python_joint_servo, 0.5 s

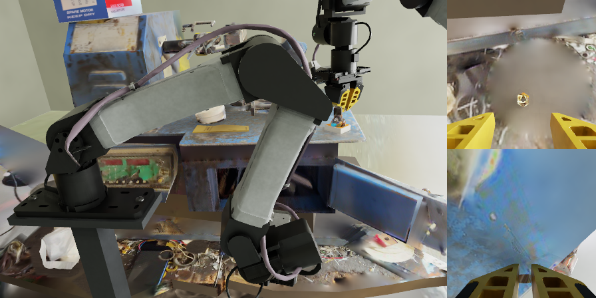R joints 24 147 130 -76 0 -9, 439 -112 278, -5 -1 -100, 55 -84 -2, 8. L joints -81 164 49 44 -48 -63, 166 44 39, 77 -11 -63, -16 -99 -2, 42. Camera -409 4 545, 90 19 -40, 17 -98 -9
right.servo_j([0.425, 2.571, 2.274, -1.327, 0.003, -0.157])
right.gripper.move(0.008)
left.servo_j([-1.422, 2.866, 0.862, 0.769, -0.836, -1.102])
left.gripper.move(0.042)

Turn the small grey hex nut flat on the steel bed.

right.servo_j([0.434, 2.592, 2.313, -1.314, 0.001, -0.114])
right.gripper.move(0.003)
